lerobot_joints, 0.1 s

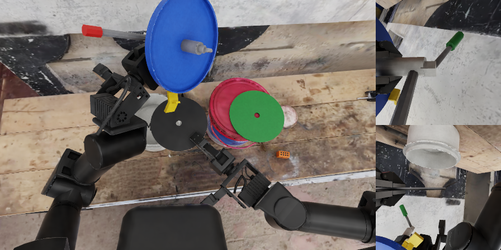R joints 130 -99 -84 -157 44 37 -6, 337 -70 208, 71 70 -6, -2 10 99, 5. L joints -38 14 -33 -134 136 -43 49, 516 6 416, 80 -60 4, 26 40 88, 30. Camera 151 -4 865, 33 -6 -94, -2 -100 5
{"right_j1.pos": 129.7, "right_j2.pos": -99.1, "right_j3.pos": -84.2, "right_j4.pos": -157.3, "right_j5.pos": 43.8, "right_j6.pos": 37.0, "right_j7.pos": -6.2, "right_grip.pos": 5, "left_j1.pos": -38.0, "left_j2.pos": 14.2, "left_j3.pos": -32.7, "left_j4.pos": -133.8, "left_j5.pos": 135.9, "left_j6.pos": -43.1, "left_j7.pos": 49.0, "left_grip.pos": 28}

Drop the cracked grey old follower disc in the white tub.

{"right_j1.pos": 125.4, "right_j2.pos": -119.1, "right_j3.pos": -86.4, "right_j4.pos": -151.4, "right_j5.pos": 42.1, "right_j6.pos": 46.5, "right_j7.pos": 14.1, "right_grip.pos": 0, "left_j1.pos": -38.5, "left_j2.pos": 14.8, "left_j3.pos": -33.0, "left_j4.pos": -134.0, "left_j5.pos": 136.2, "left_j6.pos": -43.3, "left_j7.pos": 48.8, "left_grip.pos": 0}
